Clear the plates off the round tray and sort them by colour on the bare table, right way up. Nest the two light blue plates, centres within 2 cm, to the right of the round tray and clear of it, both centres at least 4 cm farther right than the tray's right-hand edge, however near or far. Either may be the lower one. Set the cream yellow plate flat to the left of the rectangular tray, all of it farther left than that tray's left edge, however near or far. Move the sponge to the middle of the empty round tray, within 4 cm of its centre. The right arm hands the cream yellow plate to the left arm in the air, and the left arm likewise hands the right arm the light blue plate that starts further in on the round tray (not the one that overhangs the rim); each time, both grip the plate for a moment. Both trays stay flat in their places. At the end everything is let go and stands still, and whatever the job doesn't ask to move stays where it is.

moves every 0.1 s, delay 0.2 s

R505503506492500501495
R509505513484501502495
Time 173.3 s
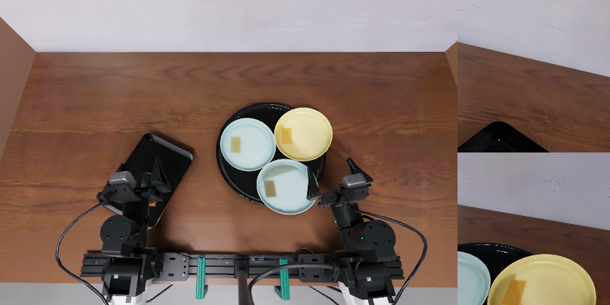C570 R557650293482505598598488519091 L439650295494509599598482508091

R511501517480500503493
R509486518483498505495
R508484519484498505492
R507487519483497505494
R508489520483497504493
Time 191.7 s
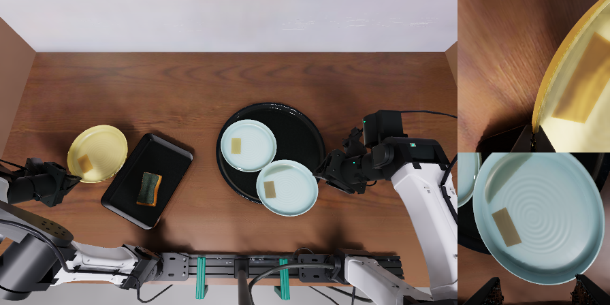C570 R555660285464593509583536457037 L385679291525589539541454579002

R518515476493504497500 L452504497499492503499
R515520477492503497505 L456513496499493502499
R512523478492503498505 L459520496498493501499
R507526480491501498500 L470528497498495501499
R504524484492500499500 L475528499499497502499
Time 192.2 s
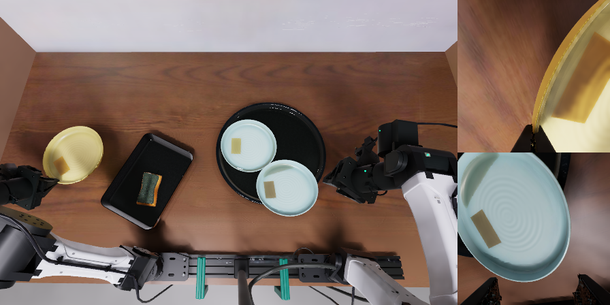C570 R561662280467594509580533449040 L369681289520589541533454582002

R503522488494500499500 L482524499499498501499
R503519489494500499500 L487516499
R502518488493500499500 L488514499
R502518489493500499500 L488513500
R501518489493500499500 L488515499
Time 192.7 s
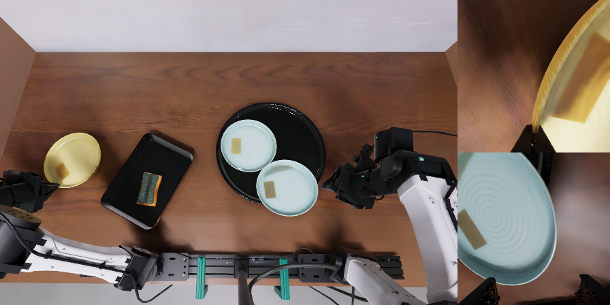C570 R562667278467594506579531447041 L364690289520589541530455584002

R501518489493500499500 L491515498
R501518489493500499500 L492514498
R502518489493500499500 L493514498
R501517489492500499500 L493514498
R501517489492500499500 L494515497
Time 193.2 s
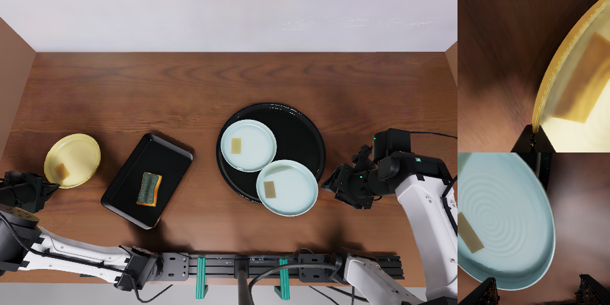C570 R562669278467594506579531447041 L361694289519589542531455584002

R501516489493500499500 L495512497
R501514488493500499500 L496509497
R501513488493500499500 L496508497
R501513488494500499500 L496507497
R501513488494500499500 L496507497
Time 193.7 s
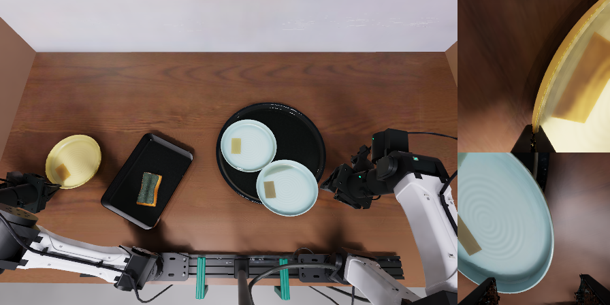C570 R562670278467594505579531447041 L361696289518589542531455584002

R501510491495500499500 L497507497
R501506496497500499500 L497506497
R500503498 L497504498
R500501499 L498503498
L498503498
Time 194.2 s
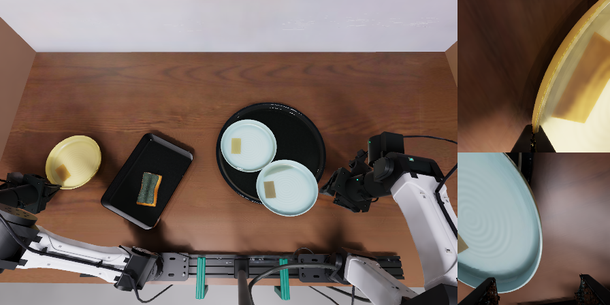C570 R562673276467595500579527445041 L360697289518589542531454583002

L498503498
L498503499
L499503498
L499502499
L500502499
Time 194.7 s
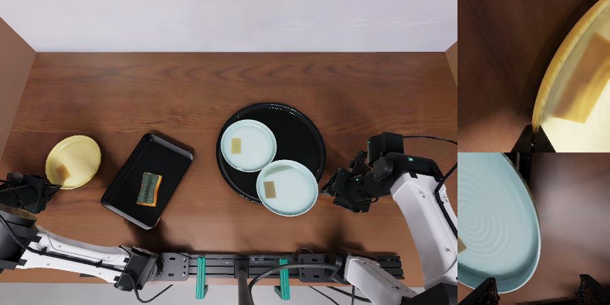C570 R562673275468595500579527445041 L360697289519589542531454583002

R497512499502500501500 L501501498498499500523
R494523497503501501500 L503501496497499499523
R491529495502501502500 L496488501500500502514
R489527496502501502500 L489476504502500506500
R488523499 L487463500503501507500
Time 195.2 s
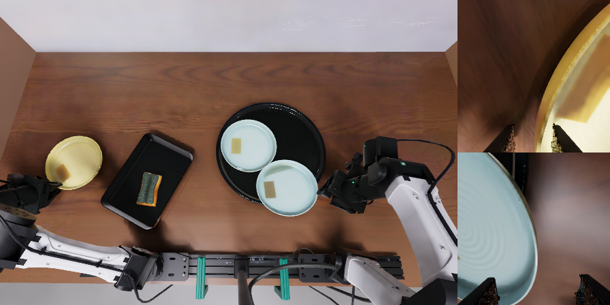C570 R562679275468595502579528446041 L360698289518589541530455584023

R488522499 L490451496504501505500
R490517499499501503500 L504449492504505505500
R491513498499501503500 L515449492505510508500
R494506499 L522459499506513510500
R495502500 L529473503506515509500
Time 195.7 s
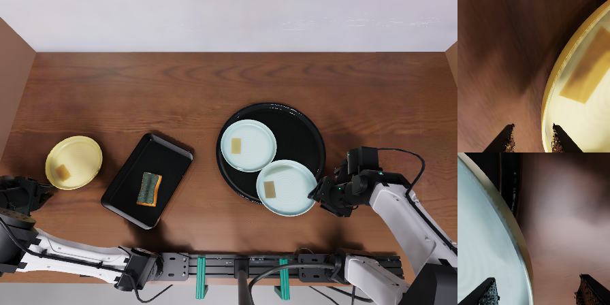C570 R558689275468595504580529447041 L359689285517591538532458585023

R496500500 L532484506505516507500
R497500500 L532487510505517508500
R497499500 L537486508505519509500
R497499501 L543486505506521510500
R498499501 L547487503506523511500
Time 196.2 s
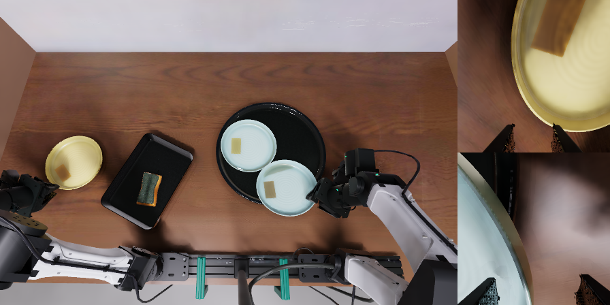C570 R558690275468595504579529446041 L368686285516592537548460578023

L549488503506525511500
R499500500500501500460 L549488503506525511500
R500500500500501500460 L549488503506525511500
R500500500500500500483 L549488503506525512505
R501500499500500500493 L549488503506526512505
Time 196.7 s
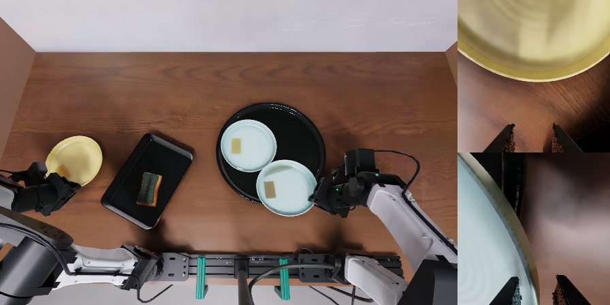C570 R557690275466594504578531446007 L385684285515592535571465561023

R501500499500500499493 L549489503505525511500
R500500499500500500493 L549490502505525511500
R506486502503500499493 L549491502505525511500
R511472504506499498493 L549492501506524511500
R510472508508499498493 L534493501505518508500
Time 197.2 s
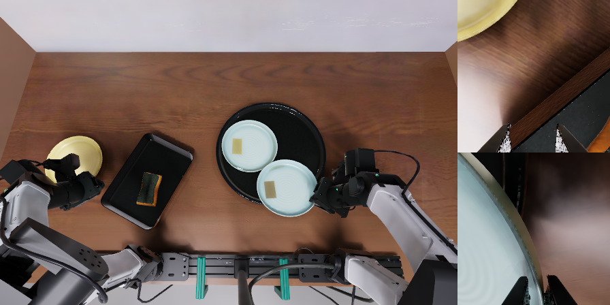C570 R557690275466594504578531446007 L401682286512593534589474538027

R509468515510498498493 L535494499504517507500
R508467510507498498493 L539495499504519508500
R516472509505498499493 L548495499505523509500
R525479512505497499493 L548494500505523510500
R531487514506496499493 L547495499504523510500
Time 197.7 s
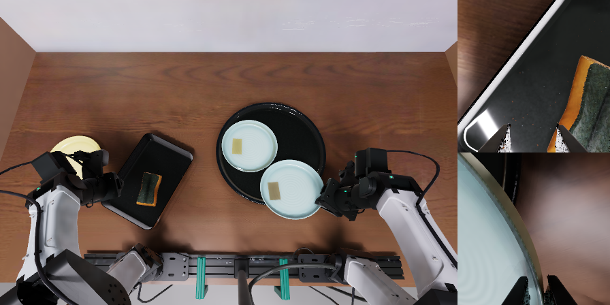C570 R560681273466594505578531445007 L417680288509594534598486511027

R533492513506494500493 L546496498504522509500
R533494513507493500493 L545497497504520509505
R533494513507493499493 L545497496503519509505
R533494513507492499493 L544497495503519509500
R534495513507493499493 L542498495503518509500
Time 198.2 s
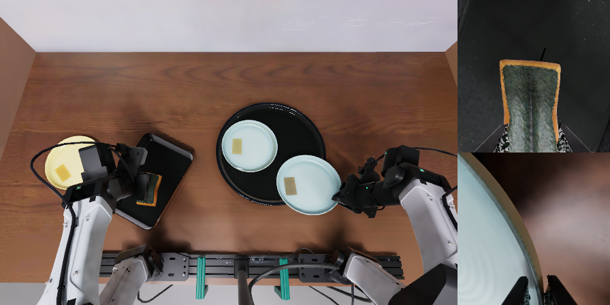C570 R571680275466594507577532444007 L434678289507593535598500481030

R533497511507493500493 L541499495503518509500
R531499510506494500493 L540498495503518510500
R531499510506494500493 L540497496504518510500
R531498512506494500493 L539496498504518510500
R533497513507494500493 L540492502505518509500
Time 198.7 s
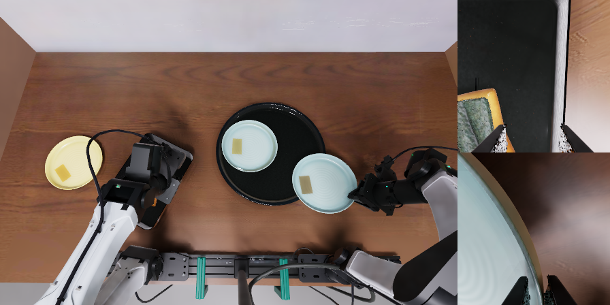C570 R583682276464593508577535447007 L452677289505594535587513453031

R533497513507495500493 L541487506506518508500
R534498512507495500493 L543485507507518507500
R533497512507495500493 L544486507507519507500
R533497512507495501493 L544487506506520507505
R533497512507495501493 L544487505506520507505
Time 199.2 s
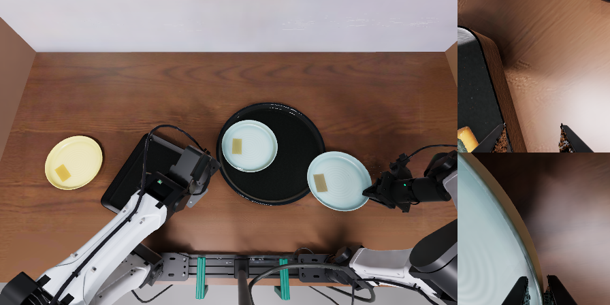C570 R595684279463592510578537450007 L469677289500594535568526431031

R533497512507496501493 L545486504506521508500
R533497512507496500493 L545486503505522508500
R534497511507496500493 L544486502504523508500
R534497511506496501493 L543487501504523509500
R533502511506496501493 L544488500504524509500
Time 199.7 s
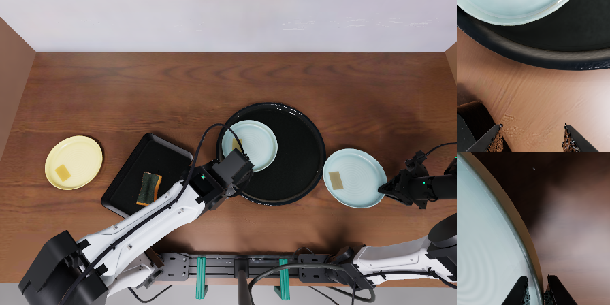C570 R608686281461591513579540453007 L487676292498592539544536418035

R532506511507496500493 L543488500503524509500
R521503508506497500493 L529489499502517506500
R517506507505498500493 L525494500502516506500
R516509508505498500493 L523498500502516506500
R516512508505499500493 L525501500501516506500
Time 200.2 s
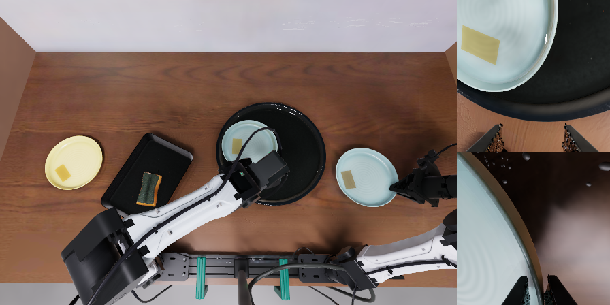C570 R617689283459590514579543456007 L503674294498591542517542411035

R514511507505499499493 L518503500500513504500
R512507507504499499493 L512503502501509502500
R510505506504499499493 L508502501501507500500
R509505506504499500493 L506502500500506500500
R509504505504499499493 L504502499499505500500
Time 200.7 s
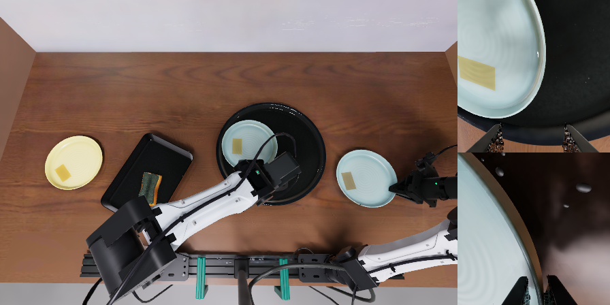C570 R620695283458590514579544457007 L509679295495590543502543410036

R509504505504499499493 L502504499499504500500
R509504505504500499493 L502504498499504500500
R507504504503500500493 L501505498499504500500
R506503504 L500504497499504501500
R505501504 L498502496498503501500
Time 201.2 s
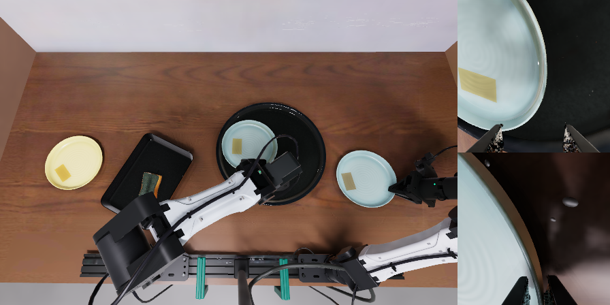C570 R621697284459590515580543458007 L510681297496590544500544410036

R506500504503500500493 L497501495498503501500
R506499504503500500493 L498499495
R506499504503500500493 L498499495
R506498505503499500493 L498499495
R505498504 L498499495
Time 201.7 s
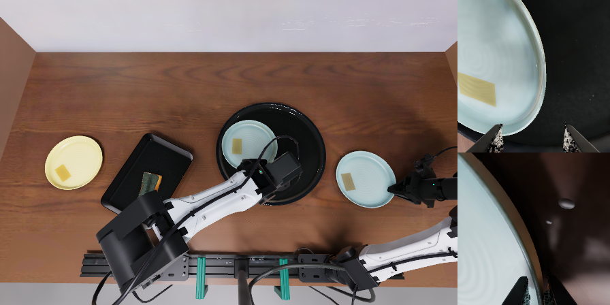C570 R621698284458590515579544458007 L510682297496590544498544410036

R503498503 L498499495
L498499496
L499498497
L500496498
L500496499
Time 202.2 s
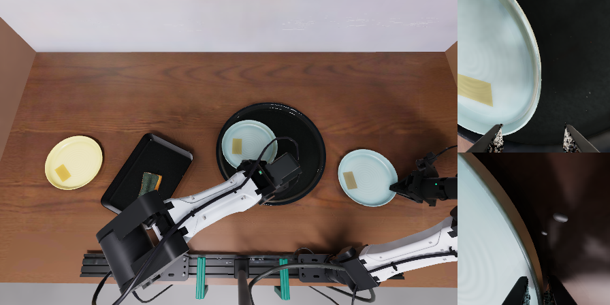C570 R622697285459589517580545460007 L510683296496590543496543410036

L500497500
hold
hold
hold
R498499499499501501517 L502511504501499498507
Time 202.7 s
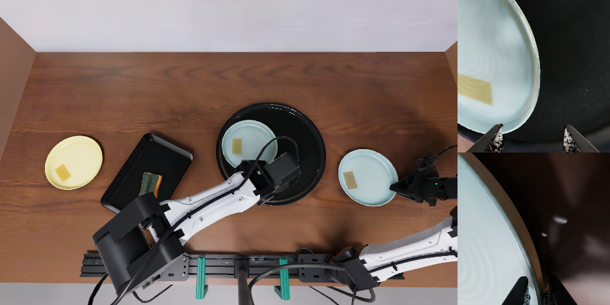C570 R623697285459589517580545460007 L510682295497591542496542409036

R497498498499501501517 L504522508502499497507
R498498497499500501513 L504530511502500497505
R498497497 L502536511
R504484495499500499500 L498537509498500503500
R510470494499500497500 L498533508498500503500
